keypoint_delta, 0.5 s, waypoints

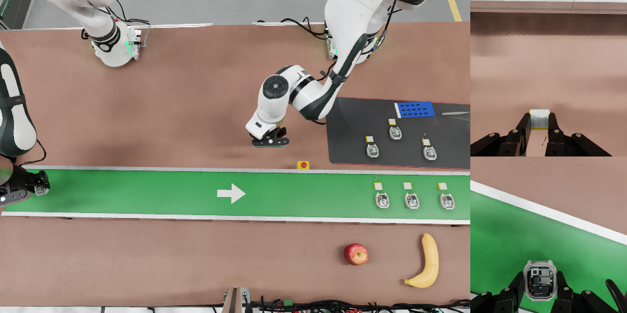R -677 924 220, 0 100 -1, -94 -1 -33, 41. L 105 1002 420, 2 100 -1, -100 2 -1, 24. Camera 1055, -1 94 33, 100 2 0

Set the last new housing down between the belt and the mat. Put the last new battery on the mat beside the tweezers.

R583494526465500489540501517 L586477517520499504471501503
